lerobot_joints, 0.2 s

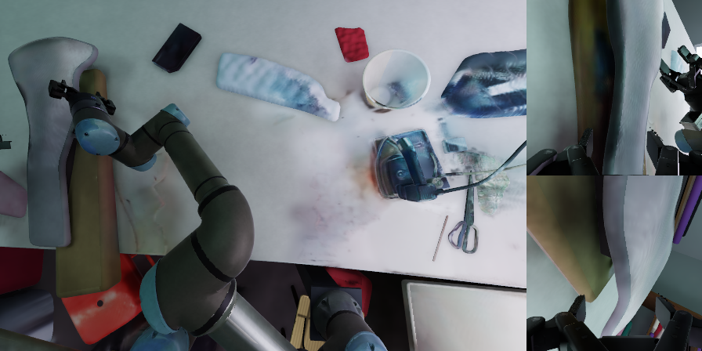R joints 133 -18 41 -178 -88 67, 668 590 118, 63 65 -42, -1 55 84, 77. L joints 142 -28 29 -58 -131 233, 490 784 136, 26 -74 -62, 9 -63 78, 60. Camera 354 -1 692, 12 3 -99, 4 -100 -2
{"right_j1.pos": 133.1, "right_j2.pos": -18.0, "right_j3.pos": 41.3, "right_j4.pos": -178.5, "right_j5.pos": -87.5, "right_j6.pos": 66.6, "right_grip.pos": 87, "left_j1.pos": 141.8, "left_j2.pos": -27.9, "left_j3.pos": 28.9, "left_j4.pos": -57.8, "left_j5.pos": -131.1, "left_j6.pos": 233.3, "left_grip.pos": 69}

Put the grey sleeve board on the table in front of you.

{"right_j1.pos": 133.0, "right_j2.pos": -15.4, "right_j3.pos": 36.5, "right_j4.pos": -176.3, "right_j5.pos": -87.6, "right_j6.pos": 66.6, "right_grip.pos": 88, "left_j1.pos": 139.6, "left_j2.pos": -24.5, "left_j3.pos": 23.3, "left_j4.pos": -50.7, "left_j5.pos": -125.6, "left_j6.pos": 234.9, "left_grip.pos": 68}
